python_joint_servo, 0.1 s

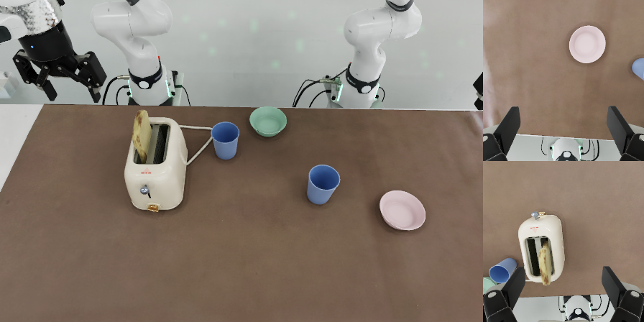R joints 5 -4 -4 -91 1 88 7, 531 -378 386, 4 3 -100, -8 -100 -3, 88. L joints 10 -5 -7 -91 -1 89 2, 530 468 380, 4 0 -100, 8 -100 1, 88. Camera 1039 -49 884, -59 0 -81, -1 100 1
right.servo_j([0.081, -0.075, -0.064, -1.583, 0.019, 1.536, 0.119])
right.gripper.move(0.088)
left.servo_j([0.171, -0.091, -0.118, -1.581, -0.012, 1.546, 0.035])
left.gripper.move(0.088)

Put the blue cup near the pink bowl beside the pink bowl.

left.servo_j([0.161, -0.112, -0.137, -1.643, -0.017, 1.587, 0.008])
